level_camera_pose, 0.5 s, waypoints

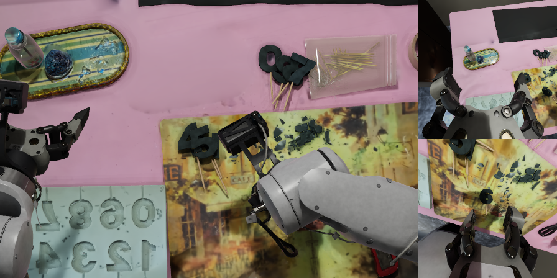R 107 1072 121, -6 99 13, 87 -1 50, 66. L -236 928 221, 9 57 82, 100 -1 -10, 121. Camera 1163, 0 98 18, 100 0 0
R527768280494599513587499550066 L441732305509557582600499490121

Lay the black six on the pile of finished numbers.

R524777278500600500584500554059
